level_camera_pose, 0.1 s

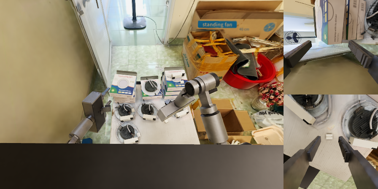R 134 662 289, -8 99 13, 85 0 53, 35. L -174 582 362, 22 42 88, -4 91 -42, 71. Base. Head 0 57. Camera 740, -1 84 54, 100 1 0
R533665322492599513585500553035 L457645341522542588496591458071 B500500500 E500500

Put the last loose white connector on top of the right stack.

R533667320493599512584500554036 L457645341522542588496591458070
